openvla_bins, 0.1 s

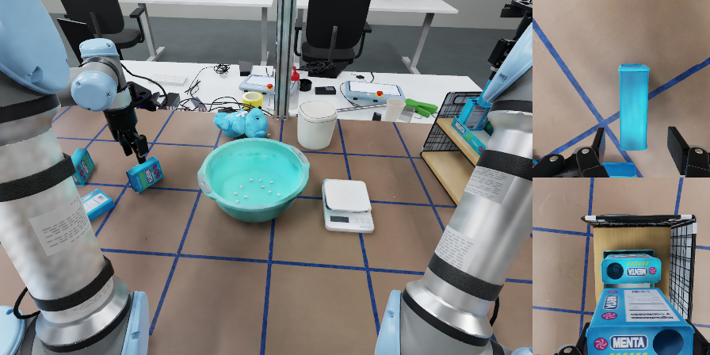R 645 -261 799, -1 74 67, 100 -3 5, 81. L -390 -62 888, -2 74 67, 81 41 -43, 61. Camera 674, 1 -74 -67

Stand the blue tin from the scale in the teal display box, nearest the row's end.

128 131 131 128 128 128 117 128 128 128 128 128 128 177
